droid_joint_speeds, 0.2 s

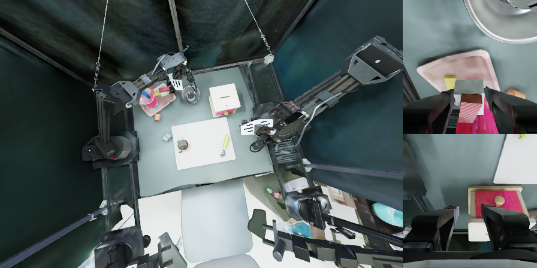R joints 30 -18 45 -26 79 -50, -3 -266 130, 50 1 -87, -1 100 0, 30. L joints 33 46 -36 12 106 25, 287 119 80, -7 47 -88, -99 -14 0, 37. Camera -122 3 715, 16 -3 -99, -20 -98 0

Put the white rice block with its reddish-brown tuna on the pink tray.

[0.00, 0.00, 0.00, 0.00, 0.00, 0.00, 0.51, 0.30, -0.02, 0.34, -0.32, -0.26, -0.69, 0.67]
